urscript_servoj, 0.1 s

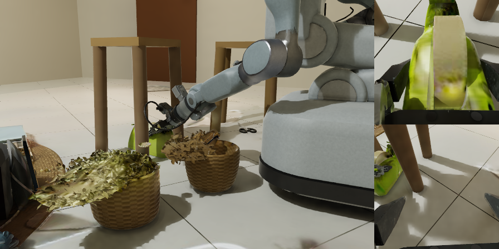R joints -114 73 28 122 11 -14 3, 302 -216 227, 81 10 -58, 13 -99 1, 101. L joints 63 -81 4 -73 -19 12 -20, 502 34 72, 79 -16 -60, -20 -98 0, 79. Camera -152 1068 401, 43 -88 -23, -90 -44 0
servoj([-1.9851, 1.2821, 0.4932, 2.1283, 0.1960, -0.2433, 0.0477]) # right
rq_move(0) # right
servoj([1.0999, -1.4158, 0.0752, -1.2808, -0.3377, 0.2170, -0.3426]) # left
rq_move(57) # left

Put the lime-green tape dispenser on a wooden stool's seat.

servoj([1.1091, -1.4113, 0.0741, -1.3099, -0.3378, 0.2336, -0.3505]) # left
rq_move(160) # left
